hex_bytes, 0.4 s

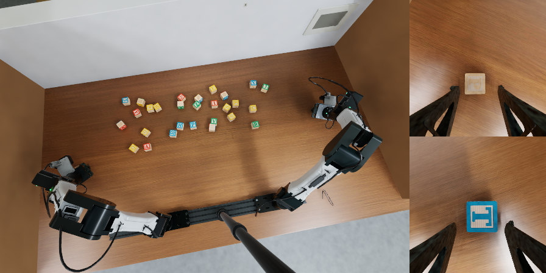R 572 931 408, 4 87 49, 99 3 -15, 64. L -562 925 108, -24 86 45, 83 -6 55, 65. Camera 952, 0 96 28, 100 0 0

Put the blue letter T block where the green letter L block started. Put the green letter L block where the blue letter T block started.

9237FD5937FE7EC80A58F92C7F959481581C80B58B
